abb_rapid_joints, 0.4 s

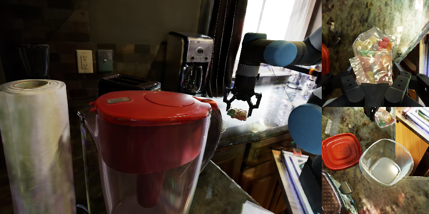R joints -237 -96 141 -135 -90 39, 291 -207 77, -1 0 -100, -99 12 1, 68. Camera 358 587 370, 30 -88 -37, -94 -34 6
MoveAbsJ [-237.5,-95.8,141.1,-134.9,-90.0,39.5], vmax, fine, tool0;
g_MoveTo 67.6;

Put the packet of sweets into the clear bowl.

MoveAbsJ [-237.5,-100.2,138.5,-128.1,-90.0,39.5], vmax, fine, tool0;
g_MoveTo 27.4;
